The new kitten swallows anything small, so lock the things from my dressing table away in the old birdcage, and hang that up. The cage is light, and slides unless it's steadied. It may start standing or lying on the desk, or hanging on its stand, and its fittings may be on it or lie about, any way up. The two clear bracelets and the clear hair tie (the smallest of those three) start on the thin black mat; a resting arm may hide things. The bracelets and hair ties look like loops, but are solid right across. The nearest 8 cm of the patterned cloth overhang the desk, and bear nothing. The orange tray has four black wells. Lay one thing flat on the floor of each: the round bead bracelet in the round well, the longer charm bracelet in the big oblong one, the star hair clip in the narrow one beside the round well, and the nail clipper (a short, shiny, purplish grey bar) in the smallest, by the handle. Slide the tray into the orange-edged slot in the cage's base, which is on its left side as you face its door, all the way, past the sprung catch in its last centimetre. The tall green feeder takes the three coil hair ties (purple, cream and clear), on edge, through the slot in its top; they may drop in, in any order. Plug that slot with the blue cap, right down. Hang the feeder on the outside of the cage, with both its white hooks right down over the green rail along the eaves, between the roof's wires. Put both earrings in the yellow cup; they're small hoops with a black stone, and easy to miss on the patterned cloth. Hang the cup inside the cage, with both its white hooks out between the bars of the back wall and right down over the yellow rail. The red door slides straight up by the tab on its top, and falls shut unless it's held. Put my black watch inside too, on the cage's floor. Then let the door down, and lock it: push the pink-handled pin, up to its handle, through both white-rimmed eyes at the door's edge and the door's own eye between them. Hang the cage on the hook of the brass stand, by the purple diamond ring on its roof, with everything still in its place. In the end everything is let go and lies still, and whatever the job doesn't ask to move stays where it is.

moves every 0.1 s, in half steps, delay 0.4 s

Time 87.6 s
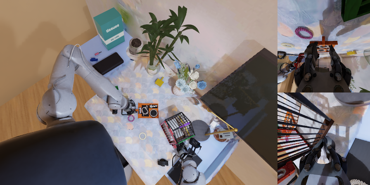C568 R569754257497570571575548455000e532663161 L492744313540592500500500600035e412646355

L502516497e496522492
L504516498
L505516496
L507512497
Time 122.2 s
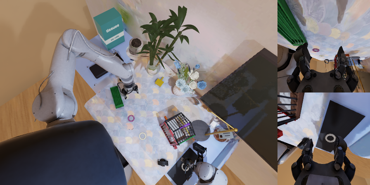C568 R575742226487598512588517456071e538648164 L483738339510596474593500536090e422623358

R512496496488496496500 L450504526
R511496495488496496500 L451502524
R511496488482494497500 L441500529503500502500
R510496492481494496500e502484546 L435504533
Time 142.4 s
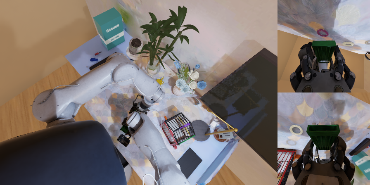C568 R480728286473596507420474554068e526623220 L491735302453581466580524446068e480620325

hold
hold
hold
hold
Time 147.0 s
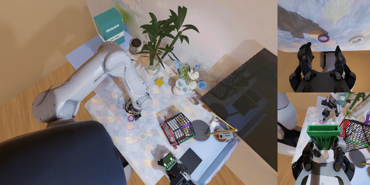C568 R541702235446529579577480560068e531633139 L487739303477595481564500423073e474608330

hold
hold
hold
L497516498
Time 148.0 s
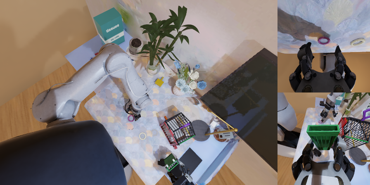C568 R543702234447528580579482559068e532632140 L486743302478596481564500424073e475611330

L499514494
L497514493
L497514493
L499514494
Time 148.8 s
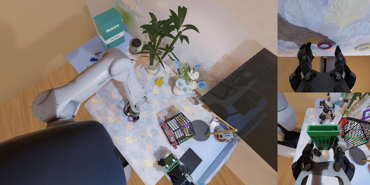C568 R543702234447528580579482559068e532632140 L483751301477596481564500424073e477618329

L502500497500500500490e494506508
L502500497500500500490
L502500497500500500490
hold
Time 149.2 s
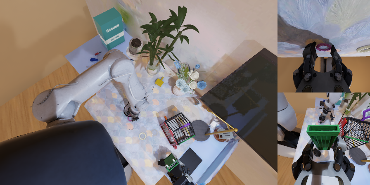C568 R543702234447528580579482559068e532632140 L483752301477595481564501423044e477619329

hold
hold
hold
hold
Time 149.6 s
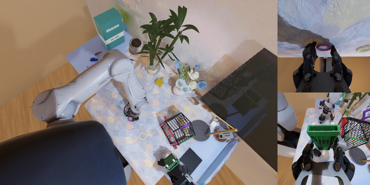C568 R543702234447528580579482559068e532632140 L483752300477595481564500423044e477619330

L502466497500504497490
L506432492501506496490
L523424474500514483490
L534434458500522473490e481442503
L536438449498526472490e482450502
L536440449499526470490
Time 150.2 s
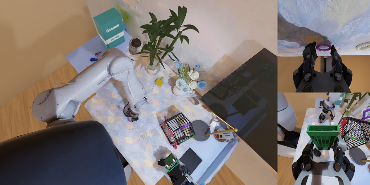C568 R543702234447528580579482559068e532632140 L483748300477596481563500422044e476616330

L537440450499528470490
L534440451501528471490
L536440452501526471490
L532440451499526470490e481466499
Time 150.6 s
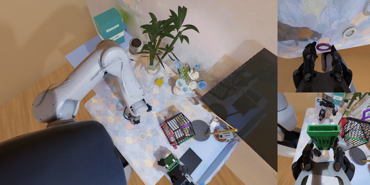C568 R543702234447528580579482559068e532632140 L491734291495599485547489412044e472603330

L533438452499528470490e479470502
L532440454499526470490
L535440456500526468490
L532440454501526471490
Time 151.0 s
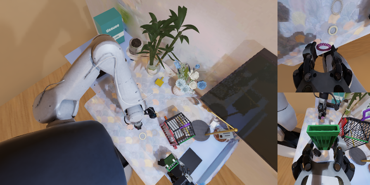C568 R543702234447528580579482559068e532632140 L498722282513598484526481405044e470595328

L532442454501526471490
L532442454501526471490
L531444456501526471490e487484498
L534444455500526468490e490488500
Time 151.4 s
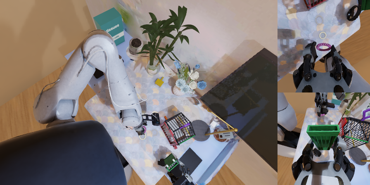C568 R543702234447528580579482559068e532632140 L505711274531593480503478402044e466589327

L533448457500524468490
L530450457502524470490
L530454457503526471490
L530454457502526472490
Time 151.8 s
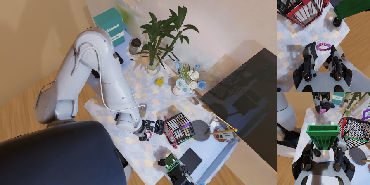C568 R543702234447528580579482559068e532632140 L513700265547584473480481404044e464584324

L530458457501526471490e503498495
L531460459502524470490e508504496
L529466459502524470490
L530468457502524470490
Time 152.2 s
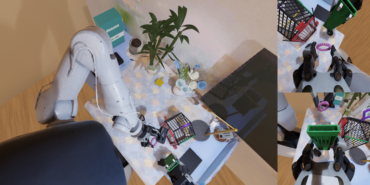C568 R543702234447528580579482559068e532632140 L520690256558573465459489409044e464582322

L529474459503524471490
L529478462503524471490
L529486462505524472490e526518484
L528492461504522473490e528522485
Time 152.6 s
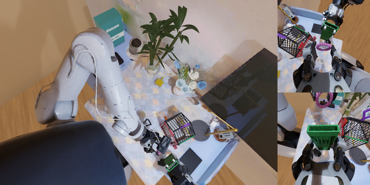C568 R543702234447528580579482559068e532632140 L527682247566558454442501419044e466582320

L516496474501512484490
L512502479502512487490
L516502477503514482490
L516506477503512485490
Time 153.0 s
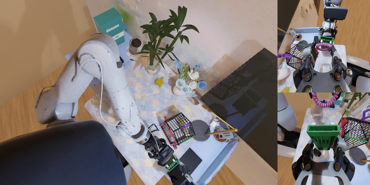C568 R543702234447528580579482559068e532632140 L534677239569545443431517430044e470584316

L510506485502508490490
L508506489503508492490
L507508490503506492490
L507508490503506492490e511516498
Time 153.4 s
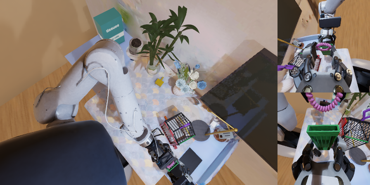C568 R543702234447528580579482559068e532632140 L537677234568538437427526437044e474587312

L505510489502506494490
L507506490500506493490
L506506487500506493490
L505508496
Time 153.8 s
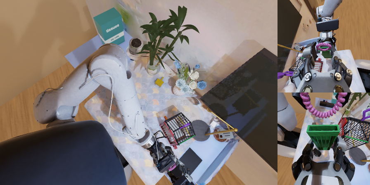C568 R543702234447528580579482559068e532632140 L538677232567535435426531440044e476589310

L500506500
hold
hold
hold
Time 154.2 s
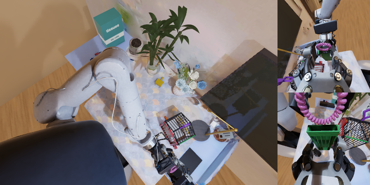C568 R543702234447528580579482559068e532632140 L540678229566531432425535444044e478592310

L500510503
L500514503
L500514503
L500514503
L502514504
L502514504
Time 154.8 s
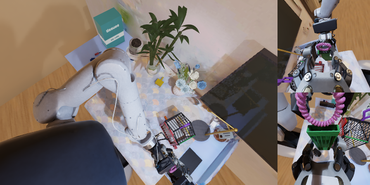C568 R543702234447528580579482559068e532632140 L540680230566532432425535444044e479593309

L500508503
hold
hold
hold
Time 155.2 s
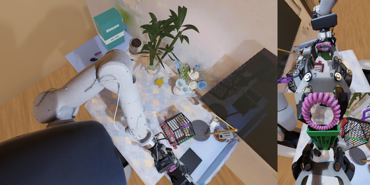C568 R543702234447528580579482559068e532632140 L540682230566532432425535444044e480594309

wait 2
L500500500500500500517
L500500500500500500517
L500500500500500500513
hold
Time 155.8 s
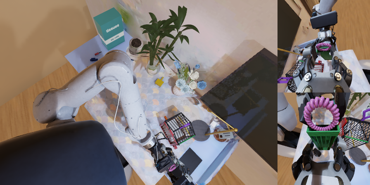C568 R543702234447528580579482559068e532632140 L540683230566532432425535444044e480595309

hold
hold
hold
hold
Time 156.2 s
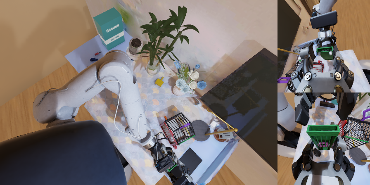C568 R543702234447528580579482559068e532632140 L540683230566532432425535444060e480595309

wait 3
L479482519
L458464539
L453494543513502506512
L456532535524502514512
L467534523520502514507e487480498
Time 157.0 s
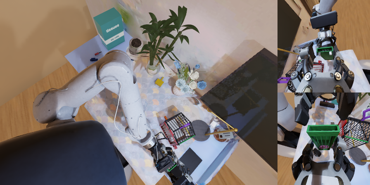C568 R543702234447528580579482559068e532632140 L539682231566532432425535444060e480594310

L472540519520504514500e493488495
L471552524526504518500
L481538516519502511500
L483536517521502512500
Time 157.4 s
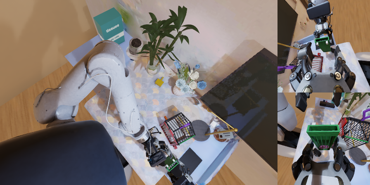C568 R543702234447528580579482559068e532632140 L529684238562544435422536449071e474586311

L476554524529502518500
L476556527532502520500
L476558527532502520500e508498471
L480554525532504520500e511504474
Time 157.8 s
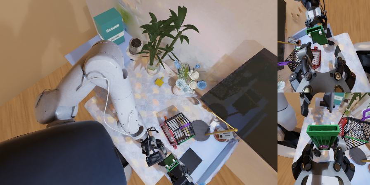C568 R543702234447528580579482559068e532632140 L525692242556558441418535455071e474584308

L477554518529504521500
L482552519531504519500
L481554521532504520500
L482552522532502520500e523530484
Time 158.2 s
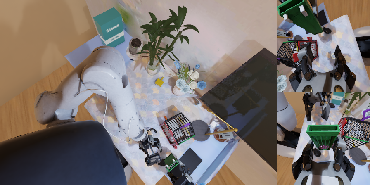C568 R543702234447528580579482559068e532632140 L520703248545578457412531464071e475582300

L481552521531502522500e528542498
L481552516528502522500
L483552517529502521500
L482552519529502521500e530558489
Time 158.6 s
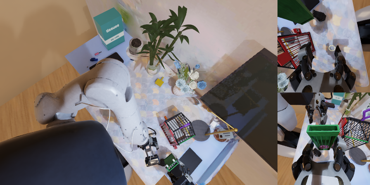C568 R543702234447528580579482559068e532632140 L516714254532592477407525473071e478585292

L482550522529502521500e531568505
L488530504515500513500
L492526501512502511500
L490528510515502513500e516550509
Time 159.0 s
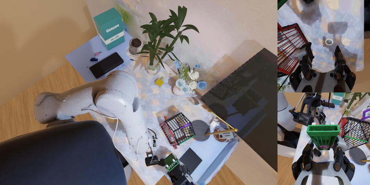C568 R543702234447528580579482559068e532632140 L512726260515599503403515480071e484594287

L489528512516500511500e518558520
L489522502510498510500
L491518499509500509500
L495514504507500507500e507540517
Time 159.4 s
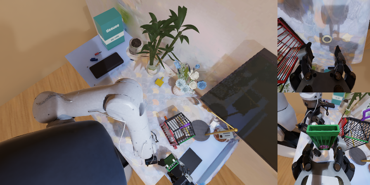C568 R543702234447528580579482559068e532632140 L511732262506599514402509482071e488602287

L495514507508500506500e508544530
L492514501505498506500
L491514499505500506500
L493512503505500506500e503538517
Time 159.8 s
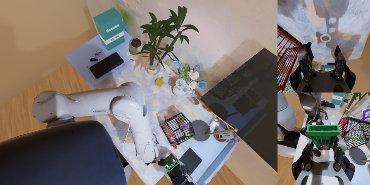C568 R543702234447528580579482559068e532632140 L509736264500597525401504483071e490612288

L495508504504500505500e502540528
L496504495
L499500494
hold
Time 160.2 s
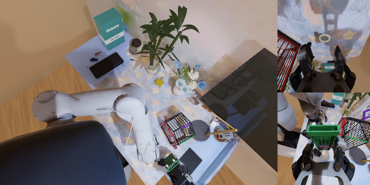C568 R543702234447528580579482559068e532632140 L508738265497596529401502483071e491618290

hold
hold
L499520504
L499538509
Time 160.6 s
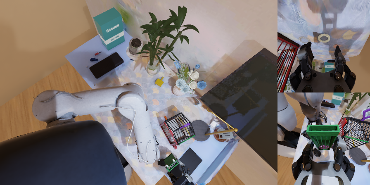C568 R543702234447528580579482559068e532632140 L508739265495595530401500483071e491623294

L495540511e497550518
L497526505e497544525
L494522501
L498520503
L498518506
L497516508e493530520
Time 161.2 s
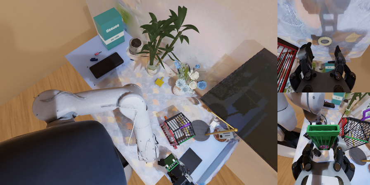C568 R543702234447528580579482559068e532632140 L508745267495595530401500483071e491628295

L498516506e494534523
L494516501
L497514500
L499510504
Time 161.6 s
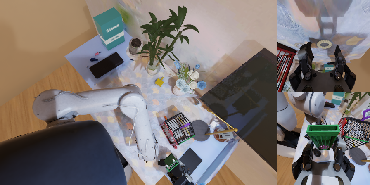C568 R543702234447528580579482559068e532632140 L508749268496595530401501484071e491633297

L499506504501500498463e496516509
L499502502501500498463e496514509
L495502497499500502475
L498500499499500502491
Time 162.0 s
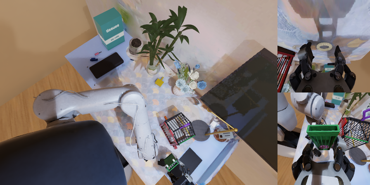C568 R543702234447528580579482559068e532632140 L508751268495595530401500483071e490637299

L500500500500500500491
L500500500500500500491
hold
hold
